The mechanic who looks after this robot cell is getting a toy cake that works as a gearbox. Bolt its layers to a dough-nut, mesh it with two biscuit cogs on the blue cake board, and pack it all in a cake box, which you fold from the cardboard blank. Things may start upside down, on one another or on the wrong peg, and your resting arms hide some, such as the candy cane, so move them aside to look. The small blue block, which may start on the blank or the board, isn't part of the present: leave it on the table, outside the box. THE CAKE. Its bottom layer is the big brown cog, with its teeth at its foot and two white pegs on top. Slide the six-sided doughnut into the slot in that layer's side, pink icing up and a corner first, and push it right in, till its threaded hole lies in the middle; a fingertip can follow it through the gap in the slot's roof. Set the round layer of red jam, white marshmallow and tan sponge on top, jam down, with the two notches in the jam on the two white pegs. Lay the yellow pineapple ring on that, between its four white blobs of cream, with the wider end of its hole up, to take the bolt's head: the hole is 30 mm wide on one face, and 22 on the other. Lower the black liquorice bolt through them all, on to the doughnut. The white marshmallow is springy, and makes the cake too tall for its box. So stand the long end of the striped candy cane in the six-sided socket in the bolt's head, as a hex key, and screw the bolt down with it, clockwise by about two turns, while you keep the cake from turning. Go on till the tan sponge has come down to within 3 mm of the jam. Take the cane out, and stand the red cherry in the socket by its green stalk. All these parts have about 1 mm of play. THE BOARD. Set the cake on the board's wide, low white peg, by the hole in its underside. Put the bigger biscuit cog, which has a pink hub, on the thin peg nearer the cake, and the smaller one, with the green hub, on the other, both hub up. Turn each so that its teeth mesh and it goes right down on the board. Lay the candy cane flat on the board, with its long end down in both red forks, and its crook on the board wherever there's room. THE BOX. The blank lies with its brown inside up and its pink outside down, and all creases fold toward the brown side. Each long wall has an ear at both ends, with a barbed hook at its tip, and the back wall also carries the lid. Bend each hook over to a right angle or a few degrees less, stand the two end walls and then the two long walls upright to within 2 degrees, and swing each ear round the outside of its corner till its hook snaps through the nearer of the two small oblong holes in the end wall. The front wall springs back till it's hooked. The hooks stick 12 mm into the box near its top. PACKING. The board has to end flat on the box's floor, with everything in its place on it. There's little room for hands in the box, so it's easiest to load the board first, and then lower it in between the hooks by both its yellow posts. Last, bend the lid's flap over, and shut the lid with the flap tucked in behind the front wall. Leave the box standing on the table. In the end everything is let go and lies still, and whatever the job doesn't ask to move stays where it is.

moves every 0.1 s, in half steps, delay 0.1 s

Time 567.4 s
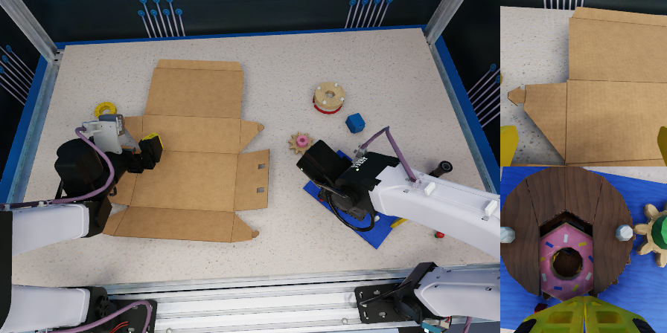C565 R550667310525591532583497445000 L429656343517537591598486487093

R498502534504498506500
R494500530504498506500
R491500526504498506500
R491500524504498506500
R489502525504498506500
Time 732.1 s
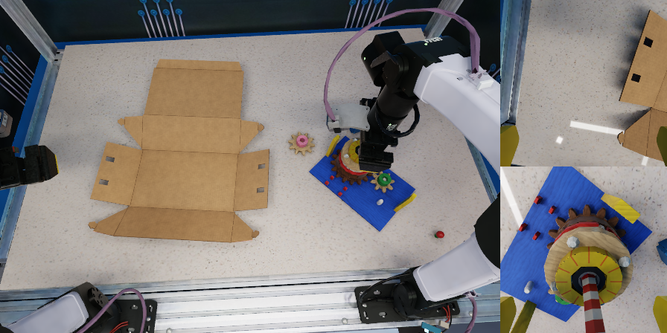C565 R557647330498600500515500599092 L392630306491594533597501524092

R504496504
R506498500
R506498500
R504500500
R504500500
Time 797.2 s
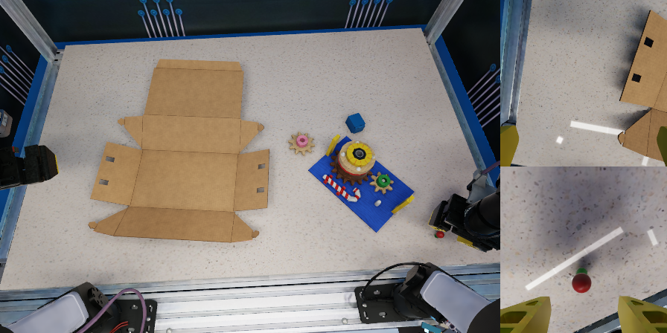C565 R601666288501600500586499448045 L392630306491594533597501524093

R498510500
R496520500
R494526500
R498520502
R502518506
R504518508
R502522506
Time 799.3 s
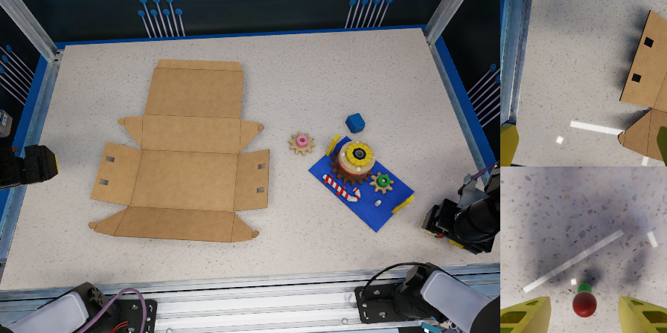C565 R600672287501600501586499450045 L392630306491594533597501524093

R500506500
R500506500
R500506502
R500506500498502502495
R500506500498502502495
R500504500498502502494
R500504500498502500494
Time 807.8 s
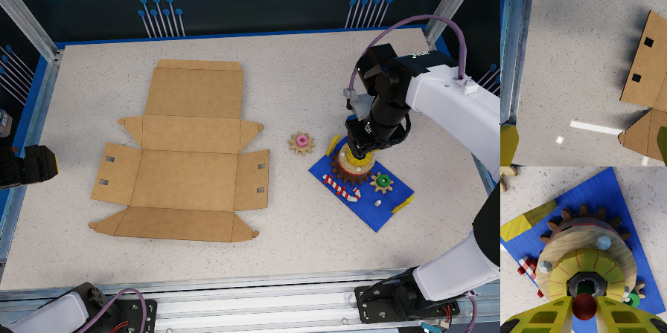C565 R557654330500600500596500527015 L392630306491594533597501524093

hold
hold
hold
R504500500
R504500500
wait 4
R504500500
R506502500
R506502500
R504500498
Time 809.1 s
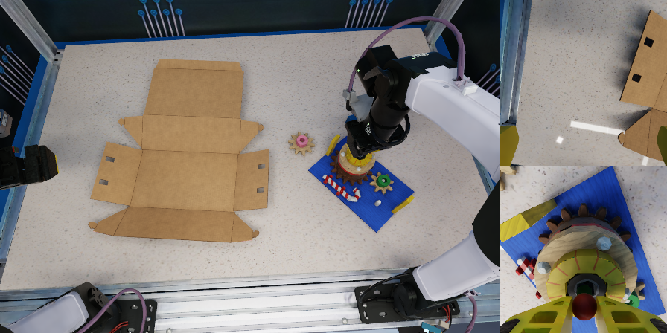C565 R558655330500600501596500528015 L392630306491594533597501524093

R504498498
R502498498
R502498498
R502498498
R504498498
R504498498
R502498498
R502496498
R502496498
R502496498
R502496498
R502496498
R502496498
R502496498
R502498498
R502498498
R502498498
R502498498
R502496498
R502496498
R502498498
hold
R502498498
R500498496
R500496496
R500498496
R500498496
R500498496
R500498496
R500498496
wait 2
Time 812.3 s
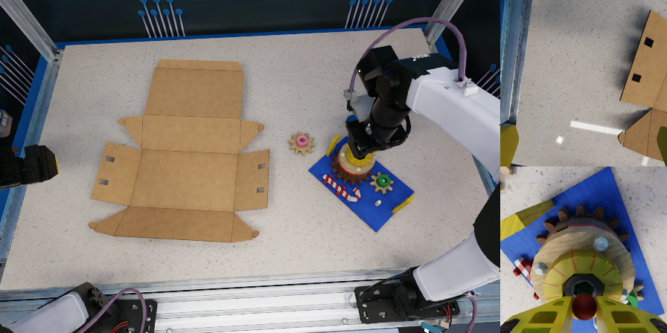C565 R558655330500600501596499528015 L392630306491594533597501524093

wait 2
R500506498
R500512498
R500516498
R500514498
R500512498
R500508498
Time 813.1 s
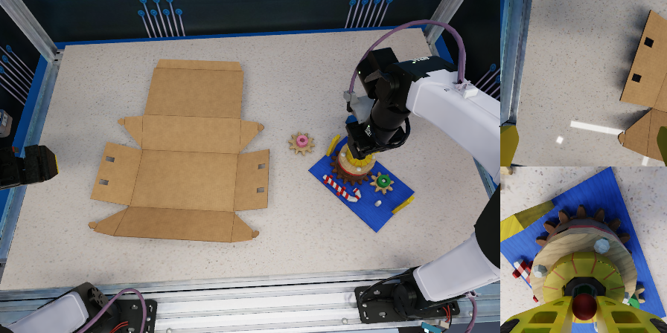C565 R558656330500600502596500528015 L392630306491594533597501524093

R500508498
R500508498
R500506498
R500506500
R500506500
R500506498
R500506498
R500506498
R500506498
R500506498
R500506500
R500506500496500500528
R500506500498500500528
R500504500498500500517
R500504500
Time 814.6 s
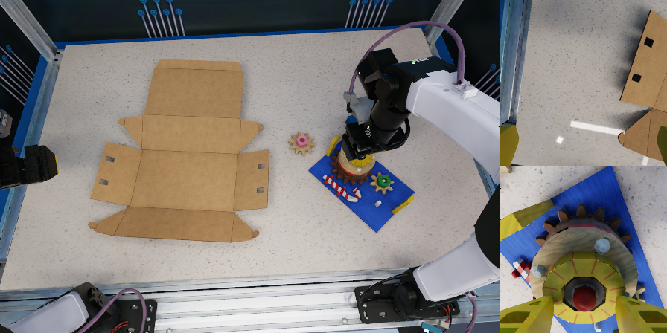C565 R558656329500600501596500528042 L392630306491594533597501524093

R500502504
R500502504
hold
R500502504
hold
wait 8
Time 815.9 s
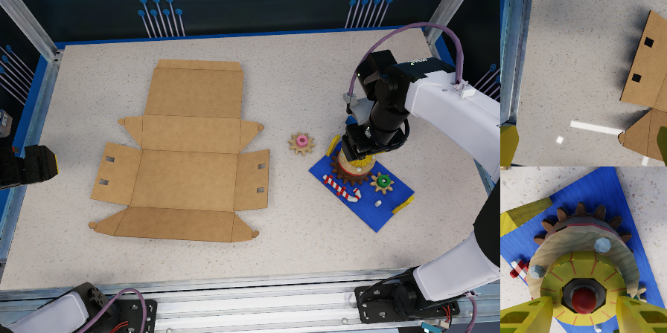C565 R558657329500600500596500527042 L392630306491594533597501524093

R498498502
R498498502
R498498502
R498498502
R498498502
R498498502
hold
R498498502
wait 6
R500470502
R500442500
R506438494500514500500
R515450479496528500500
R522474467492558500500
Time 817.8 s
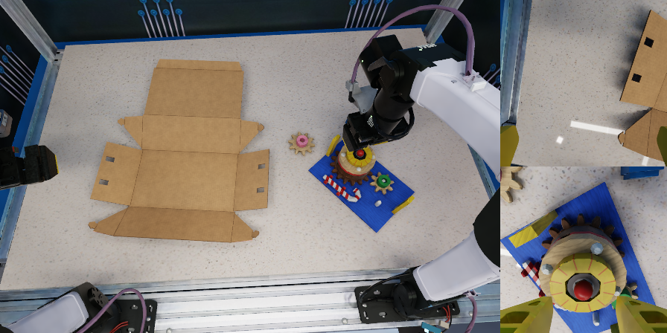C565 R558650332500600503597500526042 L392630306491594533597501524093

R526482467494582500500
R529488471498600502500
R529496471500608502500
R530506464498612502500
R530516464498614502500
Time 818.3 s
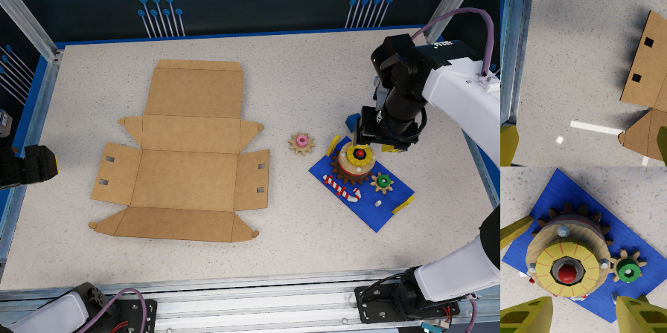C565 R562649329500600501597500477042 L392630306491594533597501524093

R529518471500614502500
R527518477502616502500
R527520481506616502500
R525522483506616500500
R525524483506614500500
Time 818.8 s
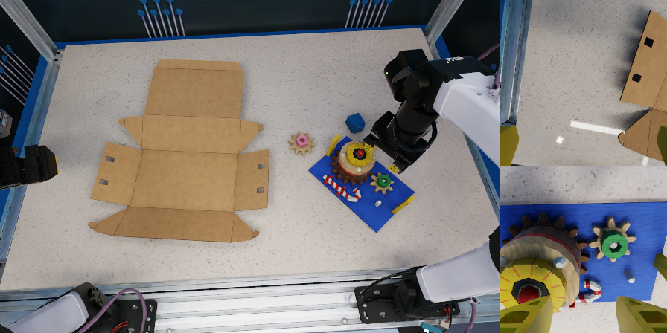C565 R567653323501600497562498421042 L392630306491594533597501524093

R525524485506614500500
R525526485506616500500
R523524485506616500500
R519526487506598500500
R519528487506580502500
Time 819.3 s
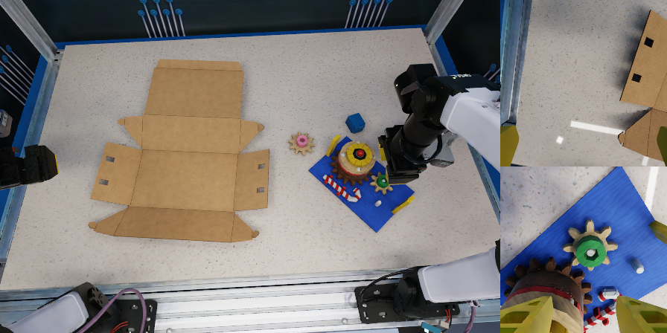C565 R571657321500600497505497400042 L392630306491594533597501524093

R515530489506552502500
R512530491506532500500
R506530496506516500500
R502530496504510500500
R502524496504506500500
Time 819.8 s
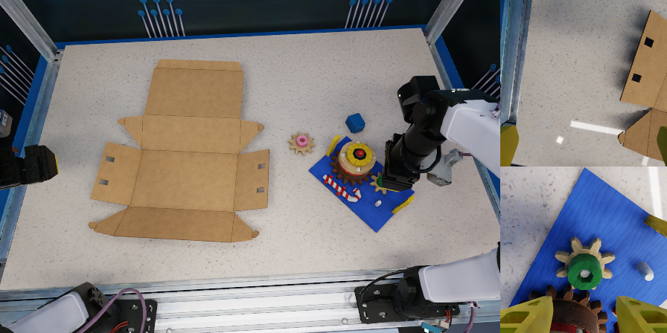C565 R574663319500600498474498404042 L392630306491594533597501524093

R504516494502506500500
R504512492
R503510490
R503510488
R503510488
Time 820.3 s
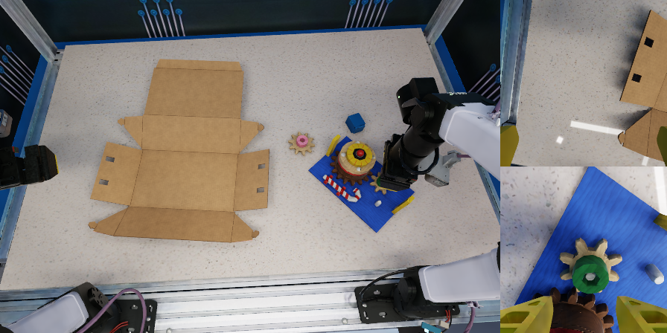C565 R574664320500600500473500404042 L392630306491594533597501524093

R503508490
R502504494
R502502496
R502502496
R502502496
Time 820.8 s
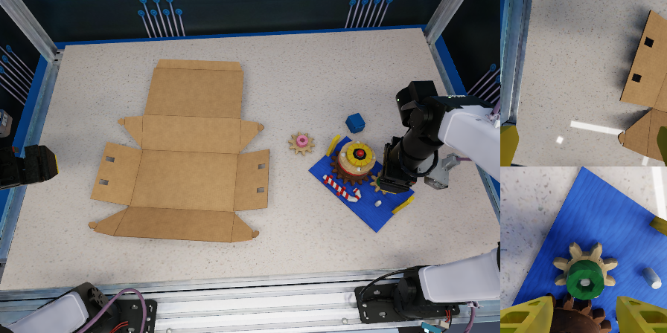C565 R574665319500600500471499404042 L392630306491594533597501524093

R502500496500500500505
R502500496500500500505
R502500496
R502500496
R502500496
R502502496
R502502496
R502500496
R502500496
R502500496
R502500496
R502500496
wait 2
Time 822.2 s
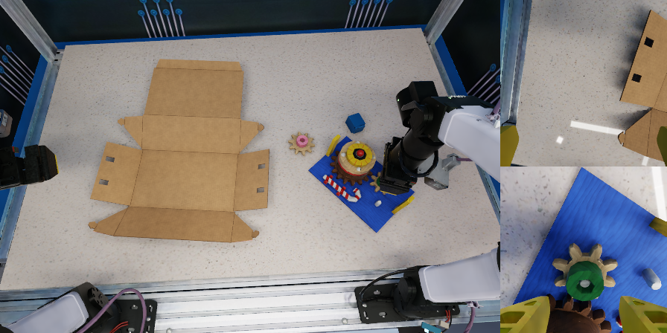C565 R574666319500600499471499404046 L392630306491594533597501524093

hold
hold
hold
hold
hold
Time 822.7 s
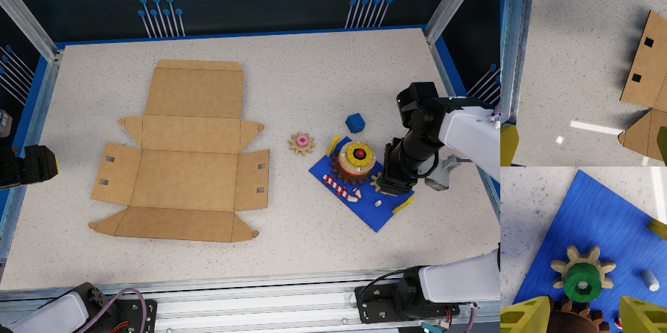C565 R574666319500600499471499404046 L392630306491594533597501524093

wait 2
R500506500
R502512502
R502518502
R502516504
R500512504
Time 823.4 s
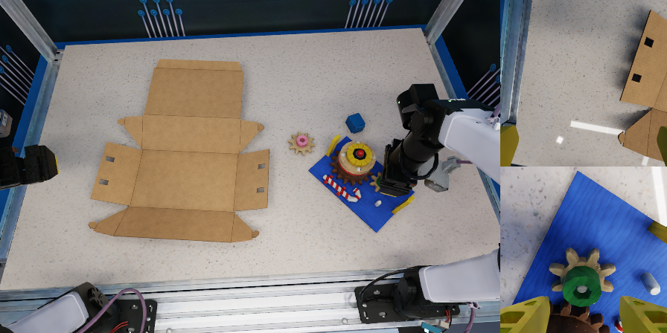C565 R574667318500600500471500404046 L392630306491594533597501524093

R500508504
R500508504
R500508502
R500508502
R500508500
R500508500
R500508500
R500514500
R500520500
R500522500
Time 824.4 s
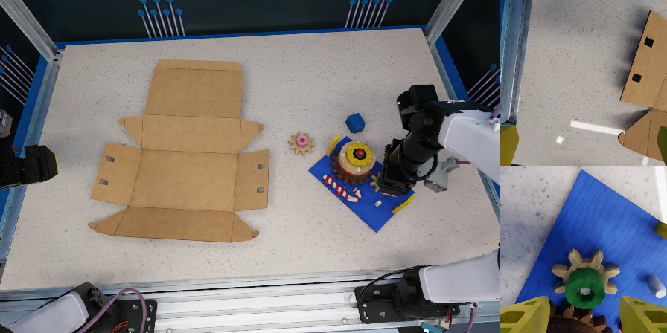C565 R574667319500600501471501404046 L392630306491594533597501524093

R500526500
R500528502
R500530502
R500524502
R500520502
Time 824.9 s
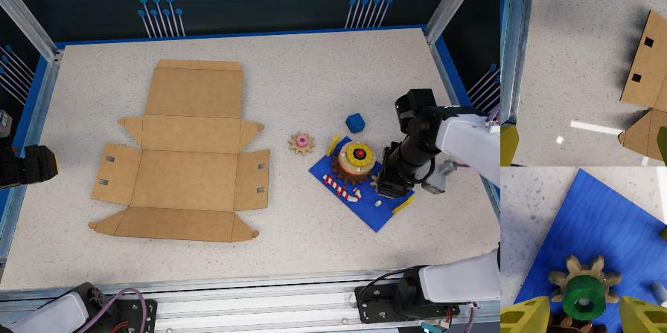C565 R574670319500600502471501404046 L392630306491594533597501524093

R500516500
R500516500
R500516498
R500516498
R500516496
R500516496
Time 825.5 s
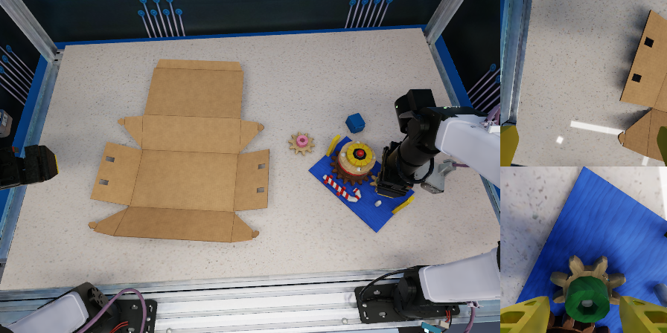C565 R574670319500600502471502404046 L392630306491594533597501524093

R500512498
R500510498
R500508498
R500510498
R500508498
R500510498
R500510498
R500508498
R500508498
R500510498
R500510498
R500510498
R500508498
R500508498
R500506498
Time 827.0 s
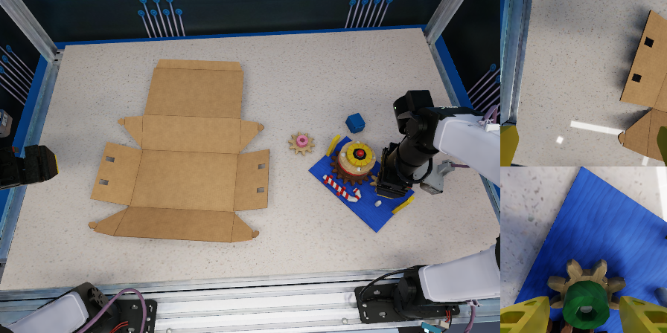C565 R574671319500600501471501404046 L392630306491594533597501524093

R500504500
R500504500
R500504500
R500504500498500500495
R500504500498500500495
R500504500498500500490
R500502500500500500490
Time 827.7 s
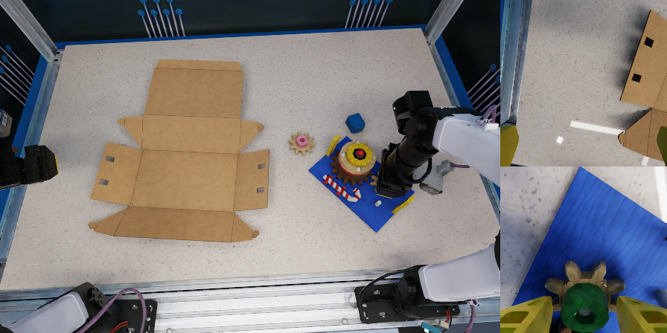C565 R574672319500600500471500404041 L392630306491594533597501524093

R500502500500500500490
R500502500500500500490
R500502500498500500490
R500502500500500500490
R500502500500500500495
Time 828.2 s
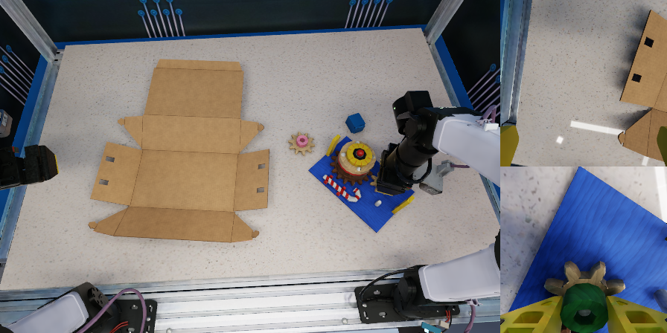C565 R574672319500600500471500404028 L392630306491594533597501524093

R500502500500500500495
R500502500500500500495
R500502500500500500505
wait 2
R500492500
R500480500
R500470500
R500460500
R500450500
R500442500
